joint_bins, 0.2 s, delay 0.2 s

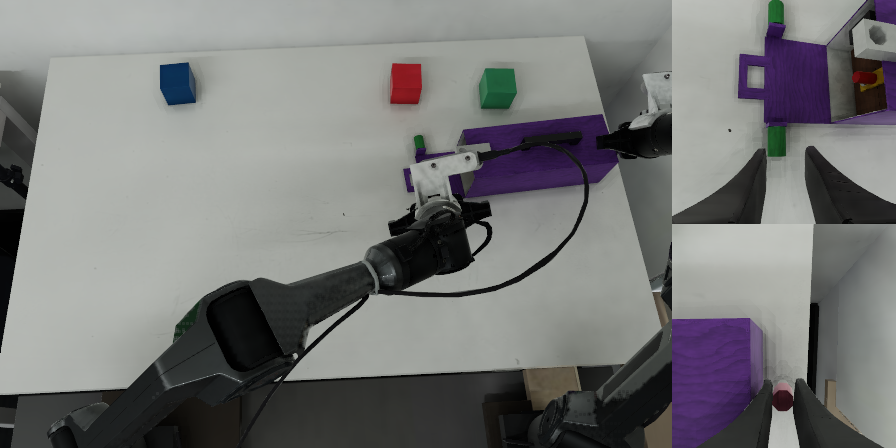R joints -28 117 -82 22 40 -46, 435 -468 65, 41 1 -91, 5 -100 1, 13. L joints -64 137 -114 31 50 -88, 334 -166 54, 54 -16 -83, 7 -97 23, 25. Camera 0 -1 853, 37 -1 -93, -3 -100 0

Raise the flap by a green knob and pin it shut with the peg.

128 128 128 128 128 128 0 128 131 125 128 127 128 73
